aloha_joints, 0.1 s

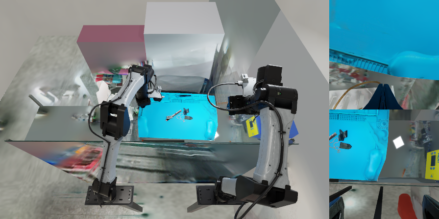R joints -12 78 100 -85 -7 -12, 275 -289 306, 46 2 -89, 3 -100 -1, 80. L joints -18 137 131 -87 -2 57, 430 117 84, -4 5 -100, -96 -27 2, 2. Camera -104 0 886, 54 0 -84, 0 -100 0
[-0.311, 2.394, 2.279, -1.512, -0.037, 0.987, 0.02, -0.211, 1.356, 1.746, -1.490, -0.117, -0.215, 0.81]

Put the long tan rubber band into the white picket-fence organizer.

[-0.257, 2.310, 2.188, -1.524, -0.148, 1.048, 0.00, -0.211, 1.356, 1.746, -1.490, -0.117, -0.215, 0.81]
